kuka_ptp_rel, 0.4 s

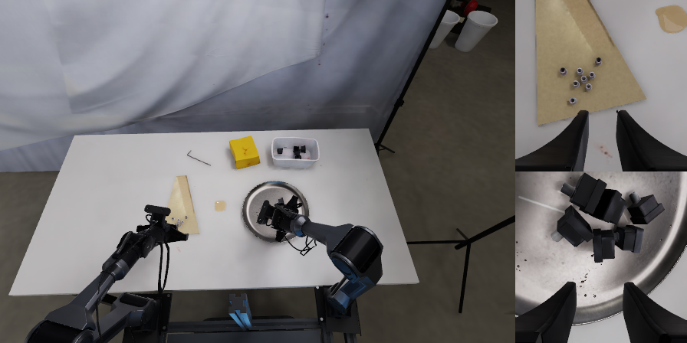R joints 49 95 -45 -37 43 9, 276 -176 70, 38 -21 -90, 79 -43 44, 36. L joints -18 64 -27 0 27 -1, 243 231 120, 51 -14 -85, -25 -97 0, 20. Camera -117 -44 1026, 53 -3 -85, -6 -100 0

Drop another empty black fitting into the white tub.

R: PTP_REL {A1 -2.59, A2 3.95, A3 0.84, A4 -4.32, A5 -4.55, A6 -1.70}
R: GRIP(35.2)
L: PTP_REL {A1 -0.07, A2 0.03, A3 0.07, A4 0.29, A5 -0.16, A6 -0.34}
L: GRIP(20.9)
